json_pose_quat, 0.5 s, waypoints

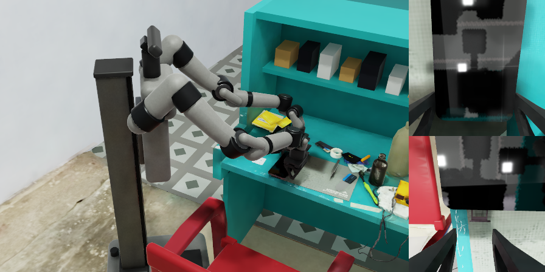R 563 -35 41, -1 0 -100, 64 77 -1, 36. L 592 99 29, -16 -20 -97, -78 62 0, 79. Base. Camera 28 -1476 1248, 10 82 -56, 99 -12 0
{"right": {"position": [0.563, -0.035, 0.041], "rotation": [0.003, -0.340, -0.940, 0.002], "gripper": 0.036}, "left": {"position": [0.592, 0.099, 0.029], "rotation": [0.117, 0.431, -0.893, 0.054], "gripper": 0.079}, "base": [0.000, 0.000, 0.000]}

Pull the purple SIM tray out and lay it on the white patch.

{"right": {"position": [0.564, -0.025, 0.037], "rotation": [0.004, -0.339, -0.941, 0.002]}, "left": {"rotation": [0.117, 0.432, -0.893, 0.054], "gripper": 0.038}}
